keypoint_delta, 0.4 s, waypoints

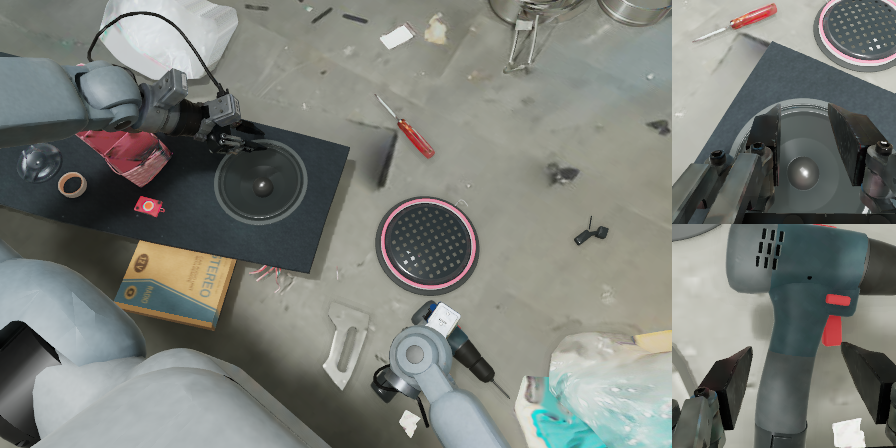R 182 1088 110, 18 97 13, 80 -6 -60, 61. L -145 878 480, 69 71 14, 20 0 -98, 31. Camera 1039, 0 94 33, 100 0 0

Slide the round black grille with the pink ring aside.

R535481528515496496504486568 L522516500498502485502501497
